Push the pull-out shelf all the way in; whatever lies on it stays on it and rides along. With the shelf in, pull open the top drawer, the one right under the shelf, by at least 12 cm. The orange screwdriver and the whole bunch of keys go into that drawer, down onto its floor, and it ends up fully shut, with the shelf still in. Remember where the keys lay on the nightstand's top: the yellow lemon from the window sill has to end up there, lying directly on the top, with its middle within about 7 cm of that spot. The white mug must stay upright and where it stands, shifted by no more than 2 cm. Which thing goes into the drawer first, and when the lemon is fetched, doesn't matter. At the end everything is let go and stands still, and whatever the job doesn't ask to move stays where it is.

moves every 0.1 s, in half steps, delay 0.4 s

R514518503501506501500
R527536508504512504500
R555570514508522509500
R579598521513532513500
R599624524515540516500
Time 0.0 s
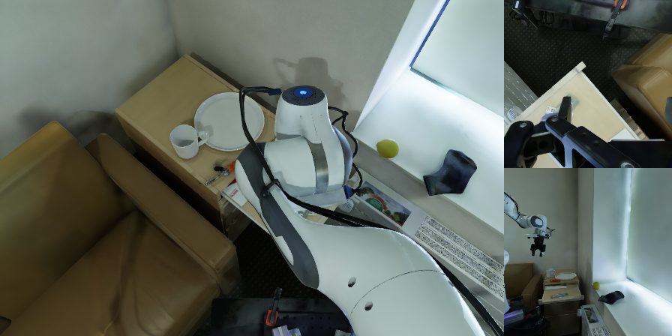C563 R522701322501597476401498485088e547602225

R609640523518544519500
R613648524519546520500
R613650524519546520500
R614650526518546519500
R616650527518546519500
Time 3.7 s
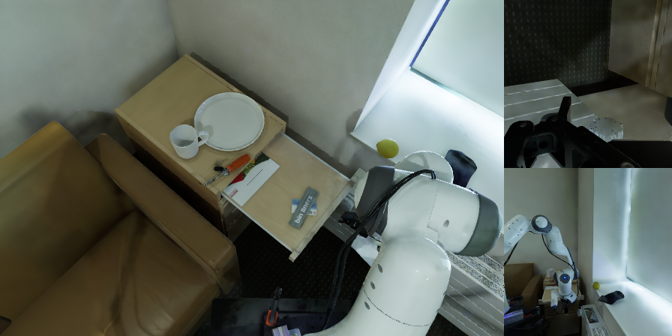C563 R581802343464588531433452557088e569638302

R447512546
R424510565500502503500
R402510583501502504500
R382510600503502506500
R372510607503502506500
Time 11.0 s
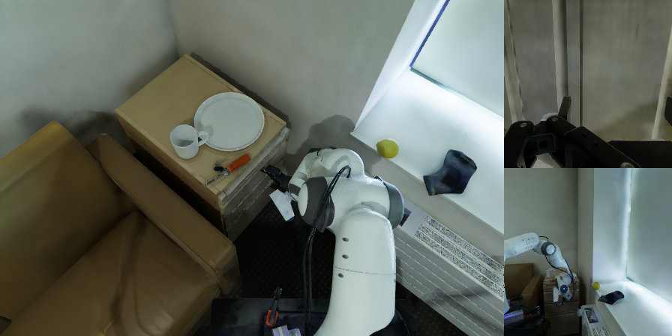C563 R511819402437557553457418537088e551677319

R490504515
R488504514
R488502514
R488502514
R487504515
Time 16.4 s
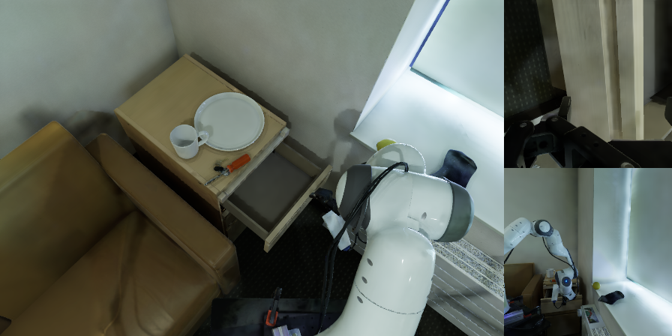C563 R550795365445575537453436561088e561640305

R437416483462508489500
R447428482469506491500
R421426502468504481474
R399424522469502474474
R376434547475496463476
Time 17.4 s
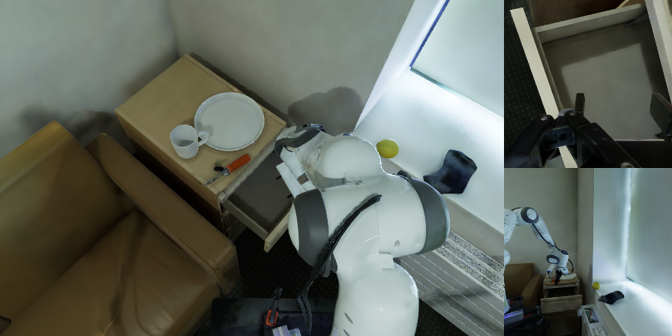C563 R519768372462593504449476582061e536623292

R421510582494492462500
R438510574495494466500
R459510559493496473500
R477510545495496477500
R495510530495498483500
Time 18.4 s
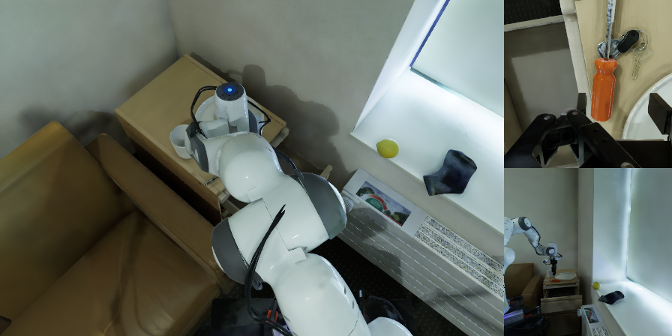C563 R483763395497600502436496577062e510637294

R513502496496500496500
R509502497
R504502499
hold
hold
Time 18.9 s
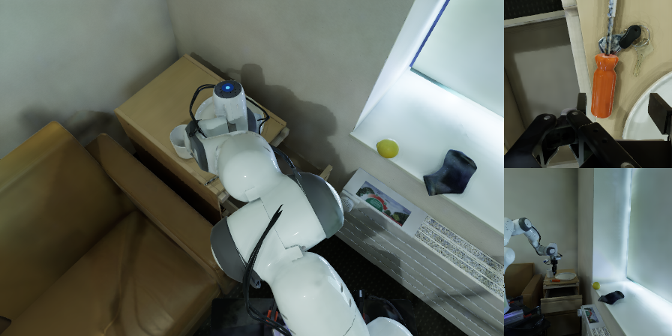C563 R485763395500600501436499577062e509638295

hold
hold
hold
R500522500500504500500
R503544500500508500500
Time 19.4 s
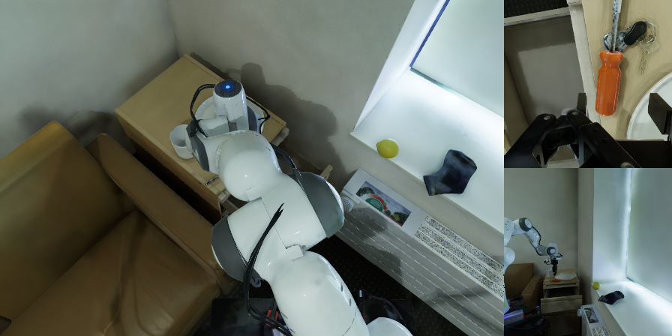C563 R486764395501600500436500577062e509639295

R506564503500510500500
R506578506501510501500
R500580511503506503500
R496578513504504504500
R491564514506504506500
R491552514506504506500
R490532513506502506500
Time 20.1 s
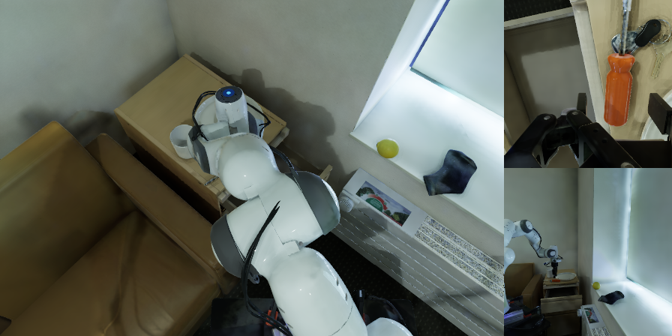C563 R488773394502600497439503579062e509643298

R490516513506502506500
R490506513506502506500
R491502511506502506500
R491500508504502504460
R491502508504502504460
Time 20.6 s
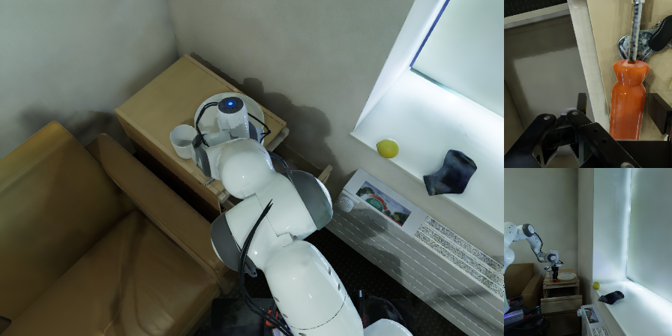C563 R488782394502600497440503580062e508649301

R494502506504500504460
R496502504503500503460
R499502501501498501460
R501502499500498500470
R501502499500498500471
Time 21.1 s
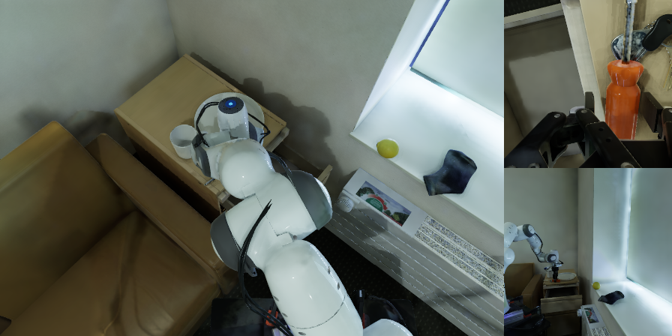C563 R487782395501600499441501580040e508649301

R501502499500498500471
R501502499500498500471
hold
hold
hold
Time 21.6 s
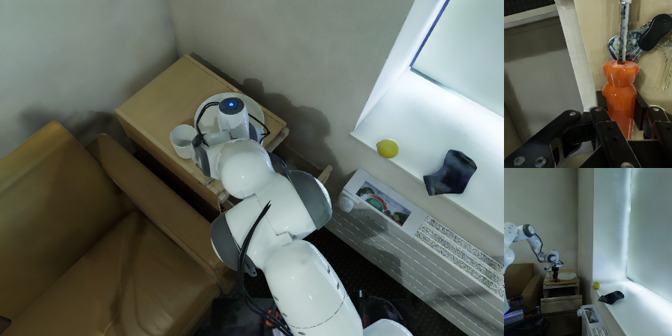C563 R486782396500600500440500580029e508649301

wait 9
R503478497
R503456497
R516432493
R528410489500496500490
R561410477499492499490
R587420463499488499490
R622442448497482497490
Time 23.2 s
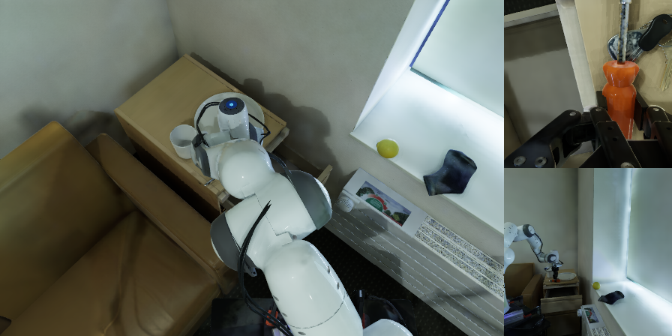C563 R487782396500600500440500580029e509648301

R648458440499478499490
R647482442499476499490
R632500444500478500490
R594532453500480500490
R561560463499484501490
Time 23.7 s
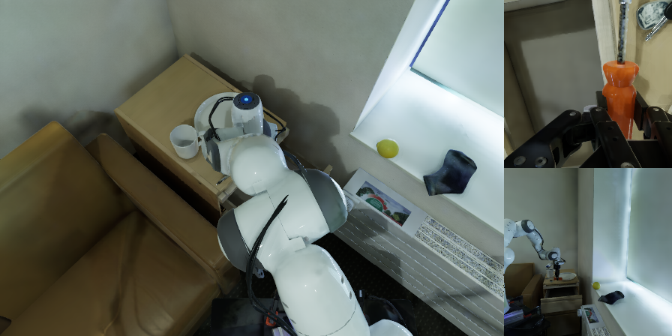C563 R502775393500600500434500576029e514640299

R527600476500486503490
R507636493501490501490
R497658506501492501490
R493668515
R490652527
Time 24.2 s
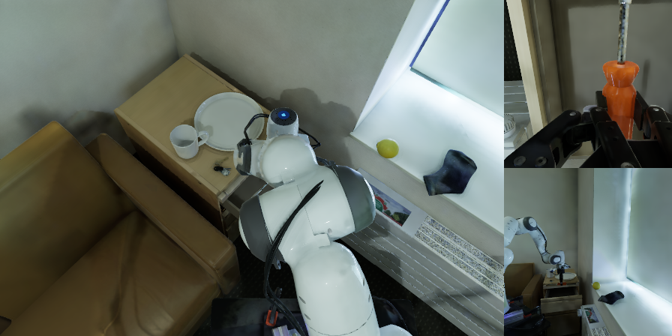C563 R523784384501600499427501568029e521640302

R491632534
R491602537
R489580538
R488558537
R488544537
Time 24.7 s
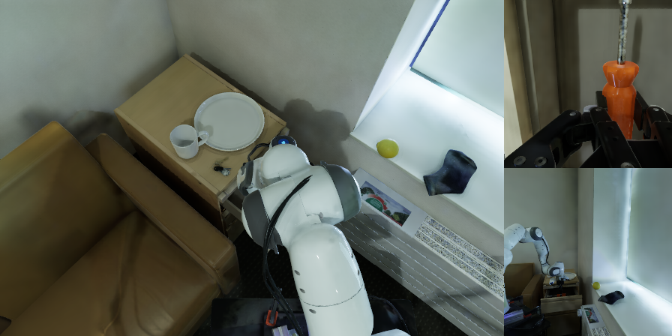C563 R524814380501600498424502565029e522657311

R490524532
R490508530
R490502527503500503523
R491502522503500503523
R493502521501500501523
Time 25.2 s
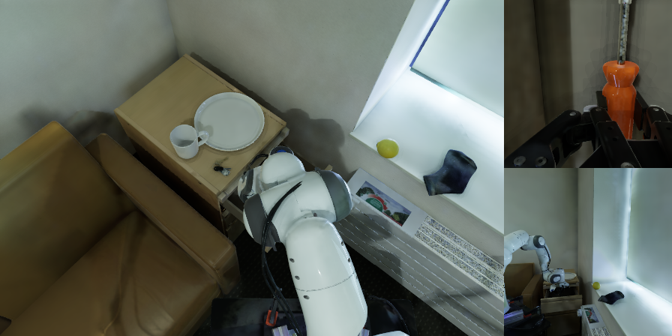C563 R524827381501600499424502565029e522669314

R493500521501500501516
R493496518501500501507
R494496511
R497496503
hold
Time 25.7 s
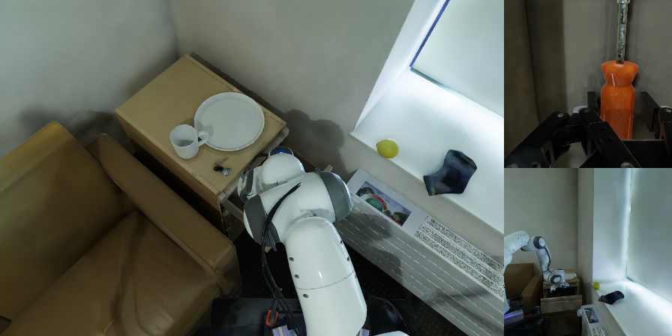C563 R523827383501600500424501565052e522671315

R500498494
R500498494
R500498494
R500498497
hold
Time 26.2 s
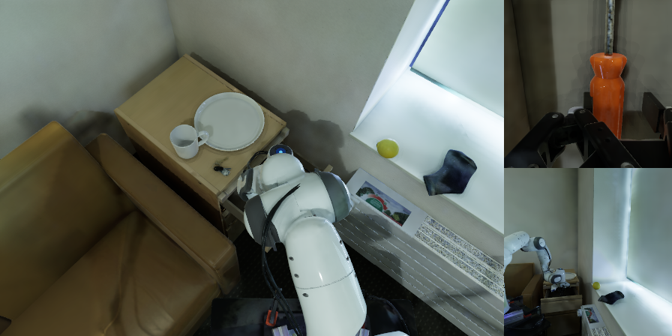C563 R523827385500600501424500565052e522672315

hold
hold
hold
hold
hold
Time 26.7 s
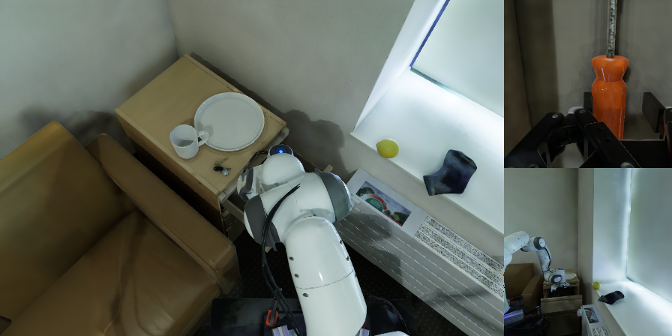C563 R522827385500600500424500565052e522671315

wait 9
R499478499
R500458497
R500418497500502500515
R502384490499502499515
R502348482499512499513
R499324470497522497500
R494312462497532497500
R488310453497538497500
R478326454497540497500
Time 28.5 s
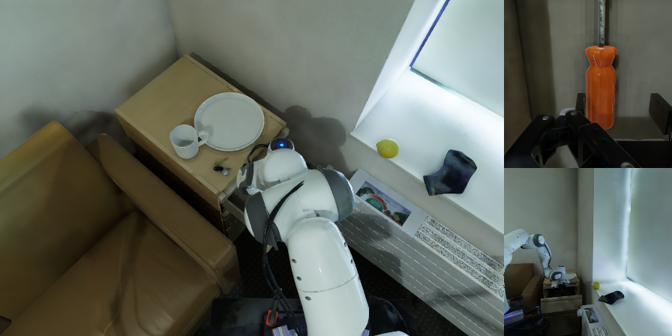C563 R522815388499600501425499566068e522662312

R468344458499542499500
R448378469500544497500
R434406481500546497500
R405442497500550494500
R384466512500552494500
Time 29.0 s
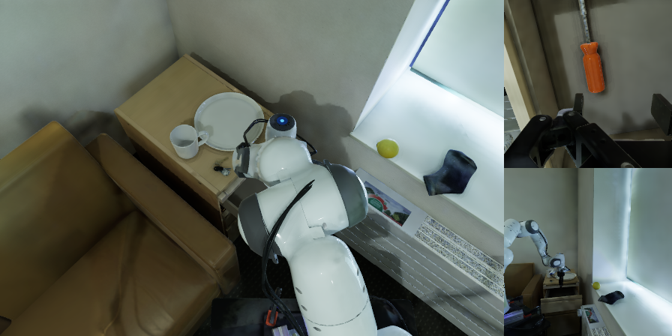C563 R518782386499600500440499580068e519640301

R362486530500556494500
R349498546502558493500
R356514556502550493500
R365530561504542493500
R387542559504530493500
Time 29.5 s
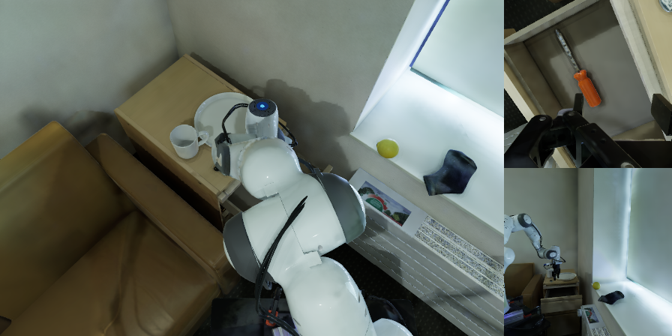C563 R499768384497600498467501594068e513633292

R407548556504520493500
R431546550503512494500
R450540543503508494500
R467532535503504497500
R478524527
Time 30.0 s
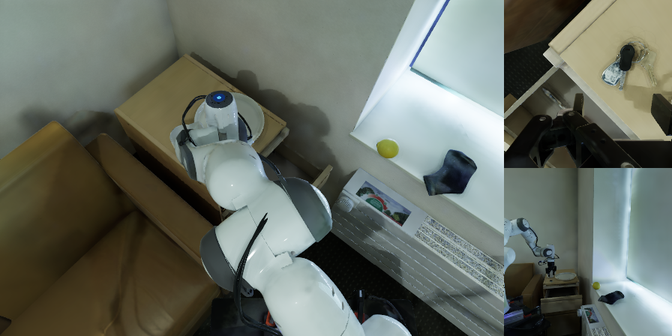C563 R474769389498600498490501600068e504640293

R488518520
R493514515
R494512514
R494512511
R497510508
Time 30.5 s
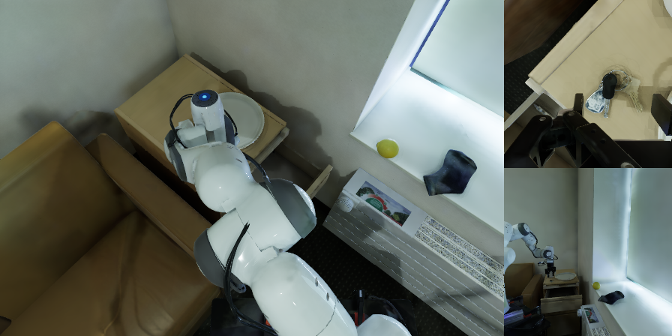C563 R469772393499600499492501600068e501648295

R499506504
hold
hold
hold
hold
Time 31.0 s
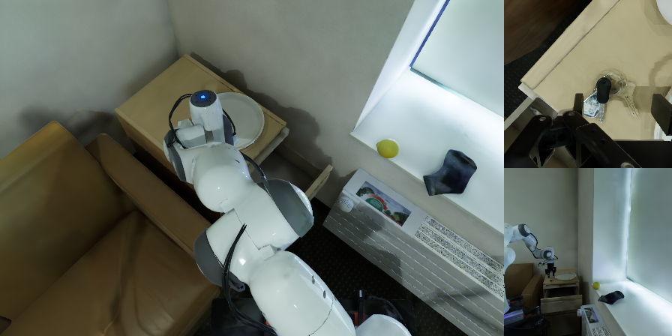C563 R468774395499600500493500600068e500650296

R500498497
R500498497
R500498497
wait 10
R499514499500496500500
R496528499500494500500
R496532499500494500500
R494538500500492500500
R494540503500492500500
R493538507503492500500
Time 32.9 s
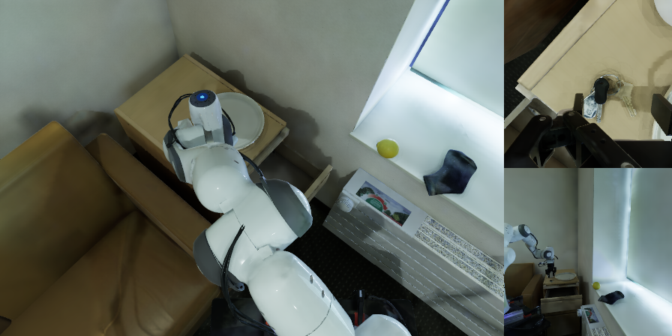C563 R468774395500600500493500600068e500651296

R491536511504492501500
R490534515504494501500
R490532518506494503500
R488532520506494503500
R487528521506494503500
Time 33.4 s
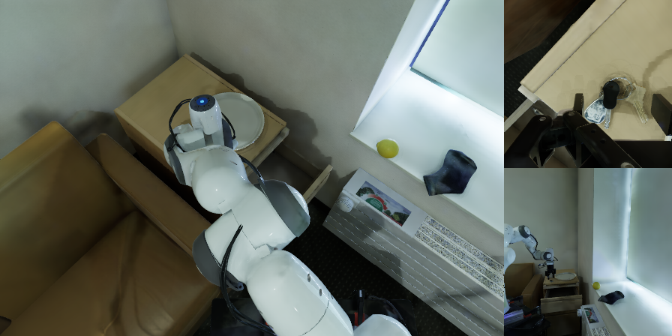C563 R469779393501600498492502600068e499653296

R487524521504494504500
R487518521504496504500
R488516520504496504460
R488514520504496504460
R491514520504496504460
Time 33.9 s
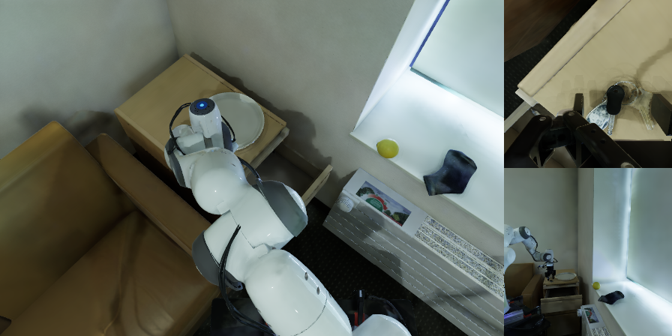C563 R469782392502600498491502600068e498654297

R491514517504496504460
R496512513503496503460
R497508506501498501465
R499510501500500500470
R499510499500500500470
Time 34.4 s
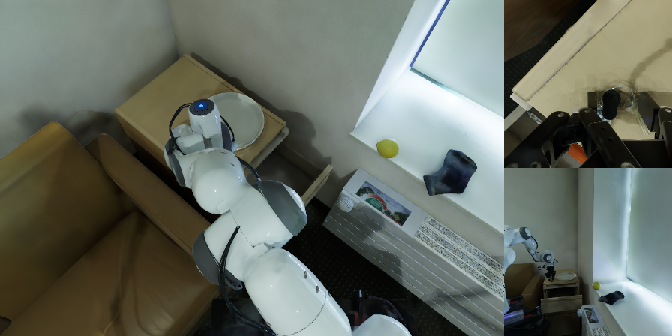C563 R468783394501600499490501600035e498656297

R500510497500500500470
R500510497
R500510497
R500510497
R500510497
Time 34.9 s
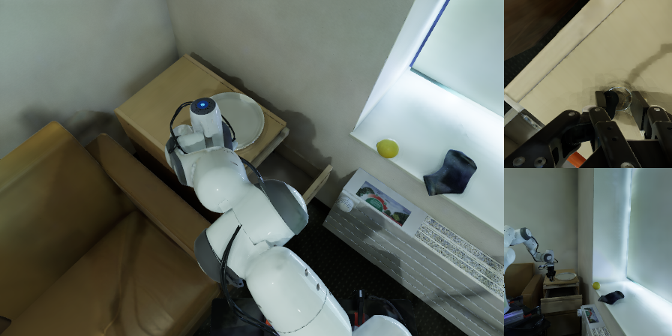C563 R467783395500600500489500599030e499656298

R500510497
R500510497
R501510496
R501510496
R501510496
R501510496
R501510496
R501510496
R501488496
R501468496
R504438496
R510408496501498499490
R531398495500492497490
R554400490497488497490
R595426483494480494490
R625448479494474494490
R660464481494466494490
R680470485494460494490
R687472486496456496490
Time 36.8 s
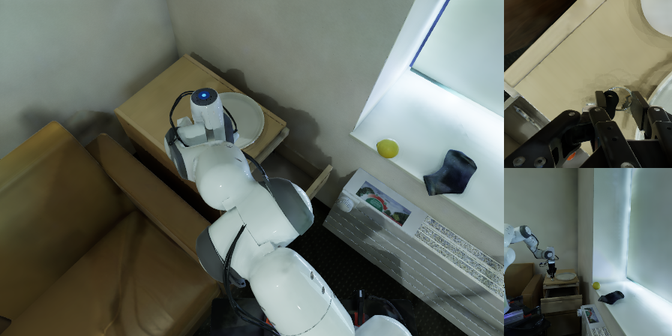C563 R470772400498600503484497599030e502651298

R684472486497452497490
R676470486497452500490
R669470484497452500490
R650478483497456500490
R633488482499458499490
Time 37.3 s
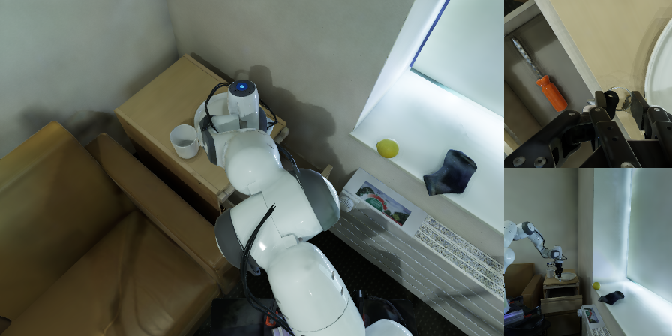C563 R501771403500600501461499592030e513645301

R602514482499464499490
R578536480499468499490
R550576480499472499490
R533612482500474497490
R517646486499478496490
